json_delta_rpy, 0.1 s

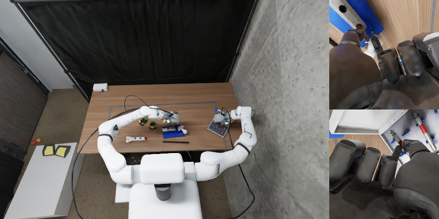R 494 -482 68, 20 -31 -93, -58 -80 14, 4, tips -55 -157 226, -54 -168 228, -30 -144 134, -9 -147 131, 10 -154 123. L 471 -88 133, 24 12 -96, 35 -94 -3, 16, tips -58 154 221, -57 179 223, -30 153 127, -9 155 123, 10 161 115. Camera -190 -2 1392, 54 -2 -84, -5 -100 -1

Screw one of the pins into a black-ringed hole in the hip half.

{"right": {"grip": 0.01}, "left": {"position": {"x": -0.4, "y": -0.1, "z": -0.4}, "rotation": {"roll": 0.1, "pitch": -0.1, "yaw": 3.9}, "grip": 0.19}}
